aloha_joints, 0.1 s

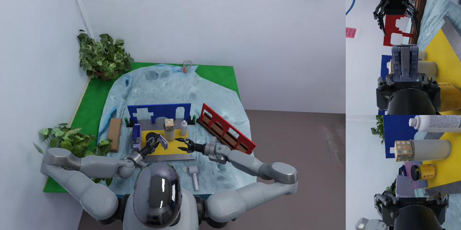R joints 8 25 -84 104 148 -24 -23, 432 -59 212, 30 92 -24, -13 -21 -97, 96. L joints -11 -30 99 -123 1 32 -32, 468 53 200, 78 -57 -27, -28 6 -96, 67. Camera -132 -40 1397, 55 1 -84, 2 -100 1
[-0.183, -0.528, 1.735, -2.152, 0.017, 0.562, -0.565, 0.66, 0.142, 0.440, -1.475, 1.811, 2.576, -0.412, -0.402, 0.94]

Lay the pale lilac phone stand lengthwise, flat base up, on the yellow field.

[-0.132, -0.544, 1.716, -2.145, -0.001, 0.577, -0.629, 0.26, 0.127, 0.446, -1.476, 1.810, 2.601, -0.427, -0.424, 0.95]
